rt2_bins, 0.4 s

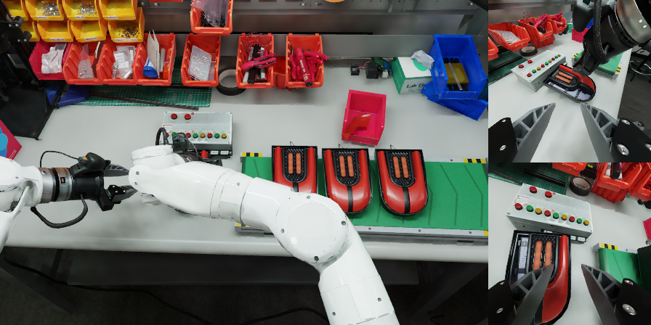R 569 113 83, 57 -17 -80, 2 -97 23, 45. L 515 273 124, 38 -69 -61, -88 -48 0, 39. Camera -9 -12 965, 56 2 -83, -2 -100 -4

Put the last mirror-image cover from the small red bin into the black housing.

0 142 96 153 132 129 116 114 128 128 128 128 128 128 130
